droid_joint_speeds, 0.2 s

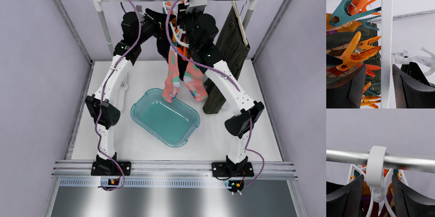R joints 34 110 128 1 23 -8, 504 -55 544, 94 17 29, 18 -98 1, 43. L joints -23 119 133 -11 21 -83, 512 -5 482, 73 -68 6, -13 -6 99, 42. Camera -184 7 962, 49 3 -87, 1 -100 -3

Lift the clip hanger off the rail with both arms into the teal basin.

[-0.01, 0.00, 0.02, 0.00, -0.02, 0.00, 1.00, 0.01, 0.00, 0.04, -0.07, 0.01, -0.01, 1.00]
